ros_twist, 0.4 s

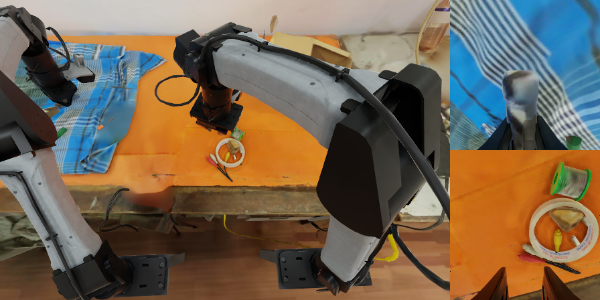R 324 8 107, 5 3 -100, -40 -92 -5, 27. L 463 458 57, 1 27 -96, -66 -72 -20, 18. Camera 57 3 567, 41 -3 -91, -4 -100 2

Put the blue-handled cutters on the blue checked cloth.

right_twist: {linear: {x: -0.001, y: 0.002, z: -0.008}, angular: {x: 0.00, y: 0.00, z: -0.01}}
right_gripper: {position: 0.027}
left_twist: {linear: {x: -0.002, y: -0.001, z: -0.008}, angular: {x: 0.01, y: 0.01, z: 0.00}}
left_gripper: {position: 0.000}
